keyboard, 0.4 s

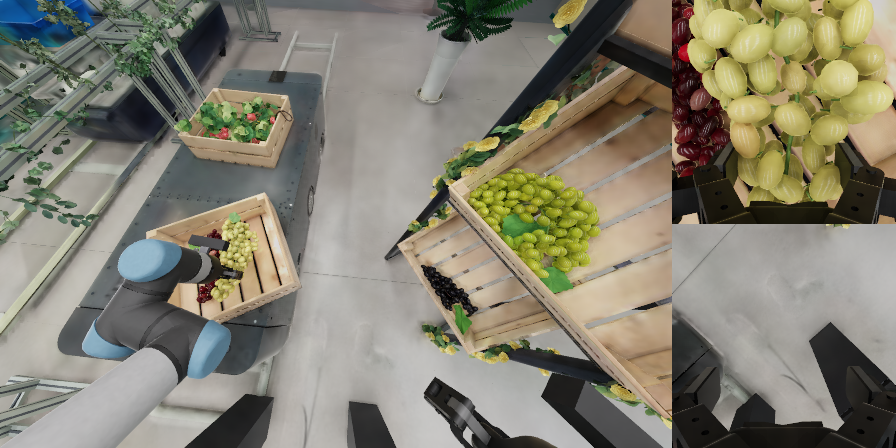R 163 338 -134, -2 100 -2, 66 0 -75, 85. L -348 614 121, -4 99 11, 98 6 -17, 64. Camera 763, 0 90 44, 100 0 0

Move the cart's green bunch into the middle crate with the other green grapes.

L> x40
